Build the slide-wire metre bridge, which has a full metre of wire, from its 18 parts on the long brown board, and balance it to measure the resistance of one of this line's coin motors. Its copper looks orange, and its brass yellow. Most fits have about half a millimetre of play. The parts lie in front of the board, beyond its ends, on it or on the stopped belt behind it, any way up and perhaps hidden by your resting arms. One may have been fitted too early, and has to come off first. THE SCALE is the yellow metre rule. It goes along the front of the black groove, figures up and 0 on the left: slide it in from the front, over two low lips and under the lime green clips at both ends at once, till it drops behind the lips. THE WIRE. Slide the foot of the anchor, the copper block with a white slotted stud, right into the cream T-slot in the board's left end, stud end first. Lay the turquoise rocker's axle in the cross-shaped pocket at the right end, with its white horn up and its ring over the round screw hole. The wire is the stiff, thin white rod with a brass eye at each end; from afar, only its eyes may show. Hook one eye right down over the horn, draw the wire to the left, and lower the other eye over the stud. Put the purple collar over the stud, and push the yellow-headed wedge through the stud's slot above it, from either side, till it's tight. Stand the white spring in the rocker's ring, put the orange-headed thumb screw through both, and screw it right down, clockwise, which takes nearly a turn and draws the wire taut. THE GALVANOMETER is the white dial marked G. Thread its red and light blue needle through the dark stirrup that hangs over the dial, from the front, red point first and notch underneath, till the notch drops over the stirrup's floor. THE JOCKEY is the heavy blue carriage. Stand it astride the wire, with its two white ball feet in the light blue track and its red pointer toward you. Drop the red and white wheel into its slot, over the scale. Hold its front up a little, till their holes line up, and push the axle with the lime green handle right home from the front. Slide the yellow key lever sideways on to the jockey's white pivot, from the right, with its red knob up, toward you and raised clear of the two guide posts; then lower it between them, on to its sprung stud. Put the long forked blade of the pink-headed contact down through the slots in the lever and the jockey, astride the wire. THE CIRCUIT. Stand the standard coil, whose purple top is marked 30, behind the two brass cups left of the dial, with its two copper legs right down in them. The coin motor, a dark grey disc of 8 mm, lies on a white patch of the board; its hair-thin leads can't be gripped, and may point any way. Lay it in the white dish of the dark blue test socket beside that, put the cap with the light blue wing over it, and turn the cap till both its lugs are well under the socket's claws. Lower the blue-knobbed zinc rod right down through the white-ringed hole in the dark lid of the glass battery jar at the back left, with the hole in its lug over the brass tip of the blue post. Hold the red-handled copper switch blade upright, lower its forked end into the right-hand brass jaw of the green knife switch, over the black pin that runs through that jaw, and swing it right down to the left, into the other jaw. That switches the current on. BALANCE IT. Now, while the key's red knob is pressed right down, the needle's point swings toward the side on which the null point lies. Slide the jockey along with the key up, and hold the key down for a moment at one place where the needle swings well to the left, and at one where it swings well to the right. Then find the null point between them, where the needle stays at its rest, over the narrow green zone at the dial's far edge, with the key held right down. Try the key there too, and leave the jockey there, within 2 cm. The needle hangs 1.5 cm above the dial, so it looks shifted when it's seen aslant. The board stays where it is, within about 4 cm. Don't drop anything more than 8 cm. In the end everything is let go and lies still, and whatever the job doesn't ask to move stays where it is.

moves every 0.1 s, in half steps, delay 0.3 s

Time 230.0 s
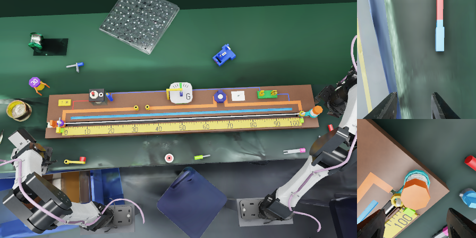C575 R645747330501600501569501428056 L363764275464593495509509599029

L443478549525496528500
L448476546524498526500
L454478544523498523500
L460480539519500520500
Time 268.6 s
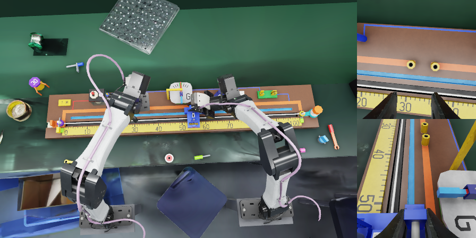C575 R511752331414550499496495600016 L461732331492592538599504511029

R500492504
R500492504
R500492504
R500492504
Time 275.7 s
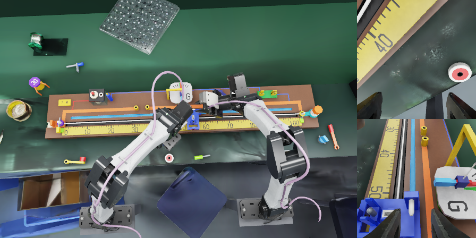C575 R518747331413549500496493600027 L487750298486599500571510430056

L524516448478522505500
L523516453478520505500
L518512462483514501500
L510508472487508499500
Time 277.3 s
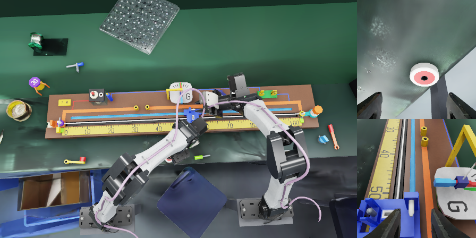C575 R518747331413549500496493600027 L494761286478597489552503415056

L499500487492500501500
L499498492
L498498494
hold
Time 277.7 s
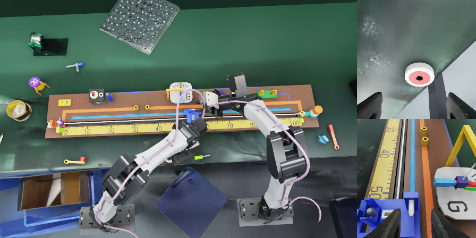C575 R518747331413549500496493600027 L494761285478597487552500415056

L502496504
L502496504
L504496505
L504498505
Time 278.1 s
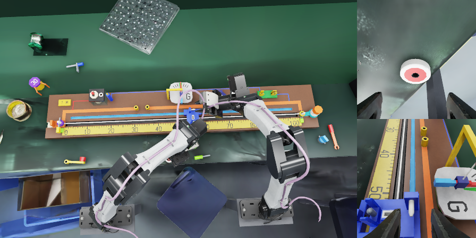C575 R518747331413549500496493600027 L494761283477596484552498415056

L502498504
hold
hold
hold
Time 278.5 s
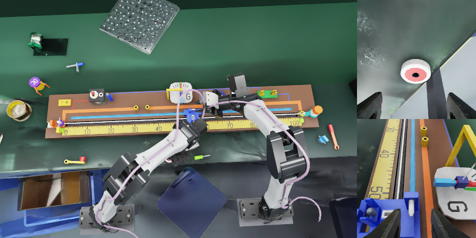C575 R518747331413549500496493600027 L494761284478596484552498415056

L495516498502504499500
L491528495502506499500
L491536493502508499500
L494528496504508498500
L499524503505506496500
L499522503505504496500
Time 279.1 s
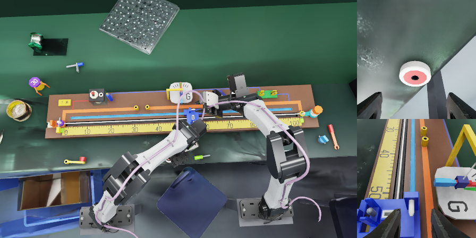C575 R518747331413549500496493600027 L493763283477596484551498414056

L497520503
L494520502
L495520504
L493520503
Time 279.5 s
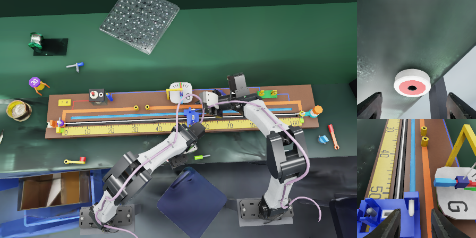C575 R518747331413549500496493600027 L493767282477596484549497413056

L493516503
L494512502
L494508502
L494506502
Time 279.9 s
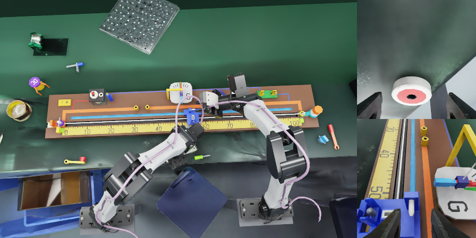C575 R518747331413549500496493600027 L493769282478596485549497413056

L494506502
L494506501
L494504502
L496502502
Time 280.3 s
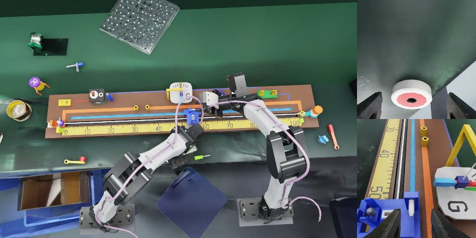C575 R518747331413549500496493600027 L493770282479597485548497413056

hold
hold
hold
hold
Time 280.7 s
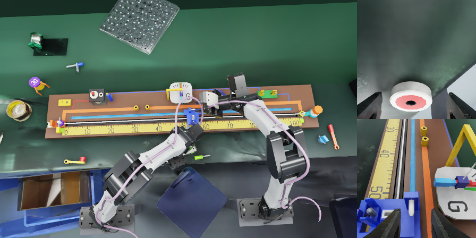C575 R518747331413549500496493600027 L492771282479597485548497412056

L498498501501500502460
L500498500501500502460
L500498500500498500462
L500498500500498500466
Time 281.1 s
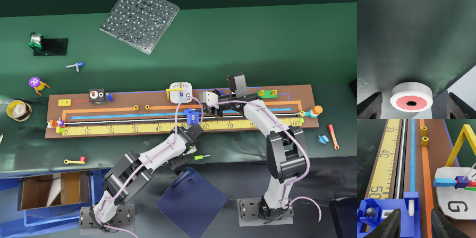C575 R518747331413549500496493600027 L492771282478597486548498412047

L500498500500498500466
L500498500500498500466
L499470498
L499440498
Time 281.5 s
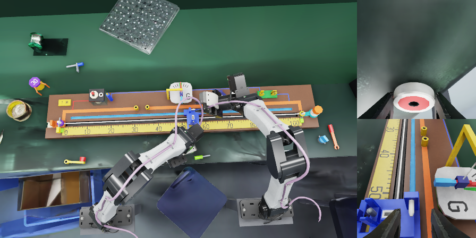C575 R518747331413549500496493600027 L492771282478597486548498412035

L502440499
L506448504
L503464503
L503476501
L505478502
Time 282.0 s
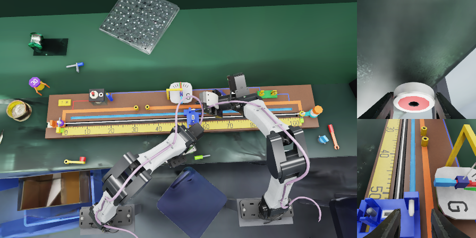C575 R518747331413549500496493600027 L492767281477596485548498412035

L506478504
L507480506
L507484506
L503492503
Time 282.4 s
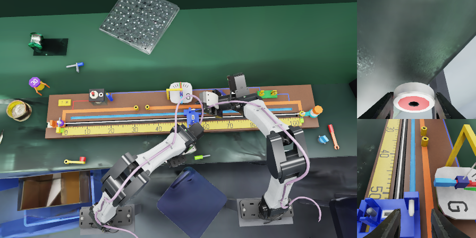C575 R518747331413549500496493600027 L491765281476596484548498412035

hold
hold
hold
hold
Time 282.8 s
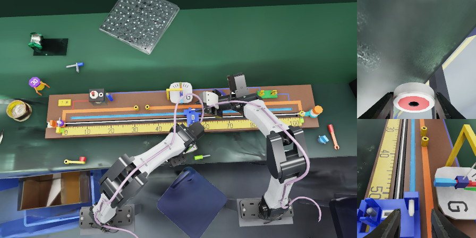C575 R518747331413549500496493600027 L492763282478597486549498413035

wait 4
R507478497497504497500 L498468501507502497490
R517456493493508494500 L499434503515504495490
R536450498488520488500 L506410515529504492490
R556446504486532482500 L513404525541504489490
R572448506483540477500 L521422528547502488490
R586460507480546474500 L524438531549500488490
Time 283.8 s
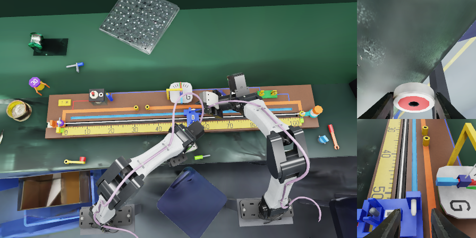C575 R519746330413550499497497600027 L492758283480598490548501413035

R592474502476548474500 L526458535551498487490
R592482495473548472500 L522470536553496486490
R593484493471548473500 L523478538554494483490
R594482490472548475500 L529478542557492480490
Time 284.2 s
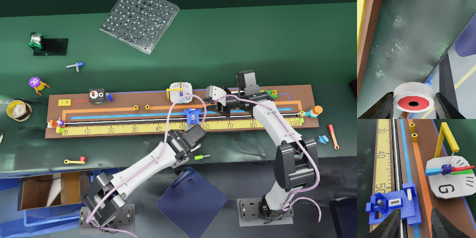C575 R527738331418556509513502599027 L495744285488599512547516413035

R585488494475544478500 L535476546557490475490
R574492499480540478500 L538476549558490473490
R549494498488528483500 L539476551559488470490
R534492498494518487500 L539476551558486468490
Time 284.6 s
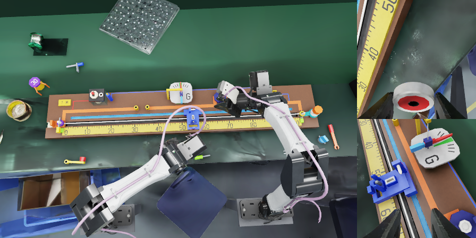C575 R539736332427566518534513593027 L496741287493594533550532419035

R524484500501512491500 L541474550559484466490
R520480500504510494500 L541470550558484464490
R519478503505508496500 L541470550557482460490
R516478502507506495500 L541466550556480458490
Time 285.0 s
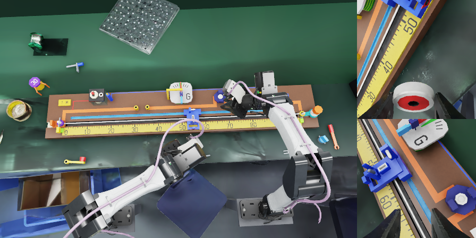C575 R545738331433572519545518587027 L499741290500585553556544430035

R513482501505506496500 L543466549557480456490
R509490501 L541464545556478454490
R504500500 L539466544554478453490
R502504499 L539468544551476452490
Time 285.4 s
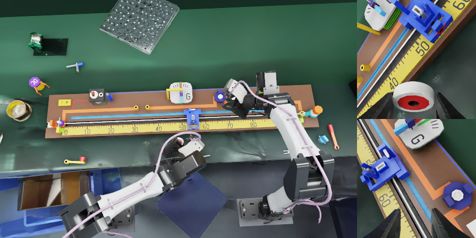C575 R546736332435573522547517586027 L502741295506571571565550444035

R500504500 L536476543549476453490
L534482538547476453490
L530482535545476452490
L529478533545474448490
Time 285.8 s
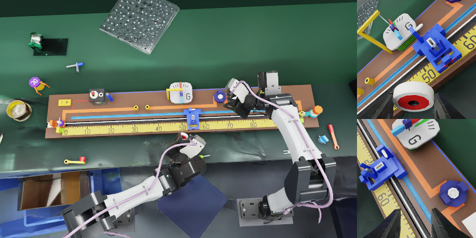C575 R547735332436573524549515586027 L507739299511552585578548460035

L527478532542474447490
L523480527542474445490
L519484524539474444490
L517486525536474443490
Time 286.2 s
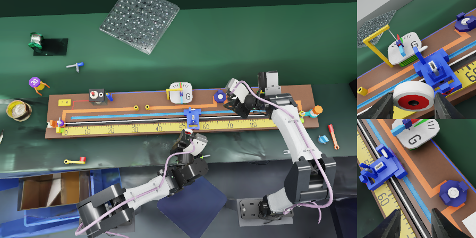C575 R547735332436573523549515586027 L511739304510534593589540476035

L518502527536474441490
L520512531535474439490
L514506522527480451490
L504510514519486463490
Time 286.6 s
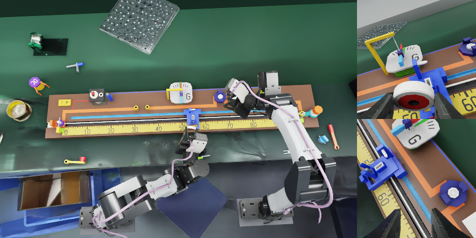C575 R547735332436573523549515586027 L514741308505518598596525491035

L498506510514490472490
L499516509512494477490
L499530507509496485490
L496530506506496489490
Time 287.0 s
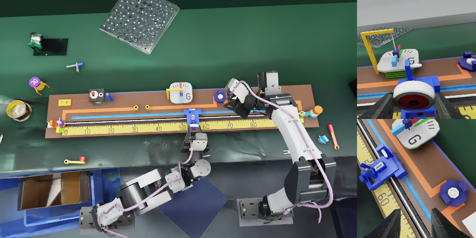C575 R547735332436573523549515586027 L517745311500508600600509500035

L498518505506496489490
L497512508506496489490
L496514511507496491490
L494522511506496493490
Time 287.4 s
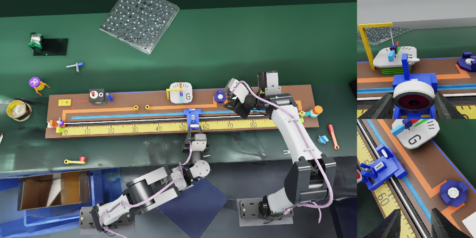C575 R547735332436573523549515586027 L517749311499506600600505500035

L492526512504496494490
L494520511504498494490
L495512509504498494490
L498508505504498494490
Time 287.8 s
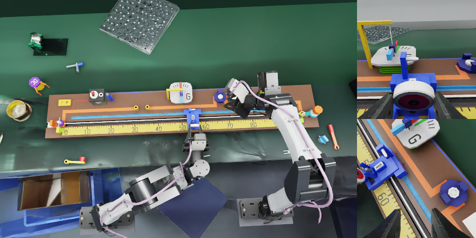C575 R547735332436573523549516586027 L518751312499505600600503501035

L497510503
L497510503
L497510503
L497508503
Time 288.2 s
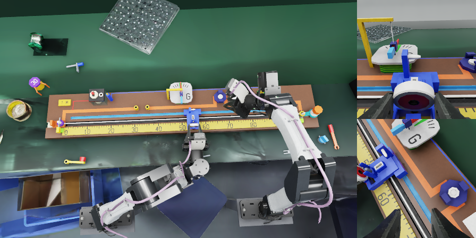C575 R547735332436573523549516586027 L517751313498505600600502502035

hold
hold
hold
hold
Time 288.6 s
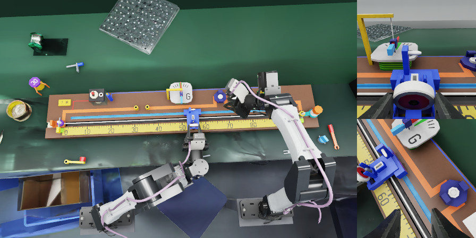C575 R547735332436573523549516586027 L517753313498504600600501502035

hold
L499504498
L499504498
hold
